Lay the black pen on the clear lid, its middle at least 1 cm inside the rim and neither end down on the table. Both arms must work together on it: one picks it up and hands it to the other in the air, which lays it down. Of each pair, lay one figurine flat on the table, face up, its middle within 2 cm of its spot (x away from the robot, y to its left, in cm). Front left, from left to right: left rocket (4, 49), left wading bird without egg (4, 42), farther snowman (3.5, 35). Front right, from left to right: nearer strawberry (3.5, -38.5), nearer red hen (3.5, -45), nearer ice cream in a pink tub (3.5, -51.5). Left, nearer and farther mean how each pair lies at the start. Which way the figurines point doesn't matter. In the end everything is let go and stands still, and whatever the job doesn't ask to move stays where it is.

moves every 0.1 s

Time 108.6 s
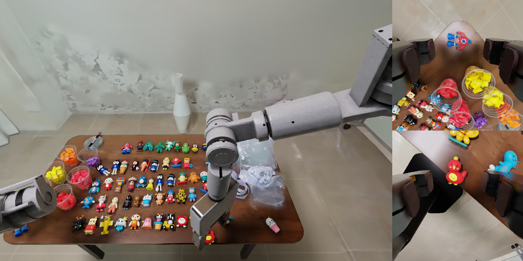C543 R512684312500600500577500564101e586540322 L324665324493599493430500572100e373618299 E500543

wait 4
R499504500500505500478
R498508499500509500478
R498509497500509500500
R499506498500506500505
R499506499e502515503
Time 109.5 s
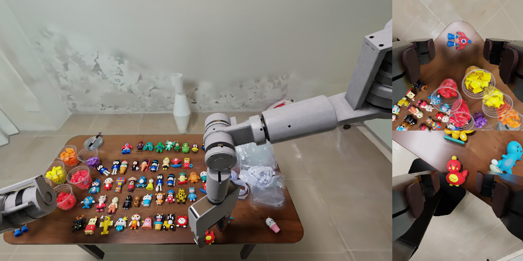C543 R512687311500600500584500555077e585542322 L324665324493599493430500572100e373618299 E500543

R500508500e503519503
R499506498499500500505
R500504499
R500504500
R500505500
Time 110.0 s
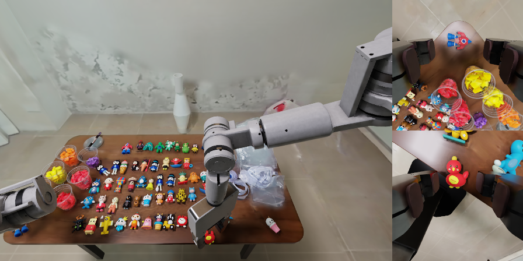C543 R512690311500600500584500554079e586548323 L324665324493599493430500572100e373618299 E500543

R500505500e503513502
R500504499e504515502
R499504498
R499505499
R500505500
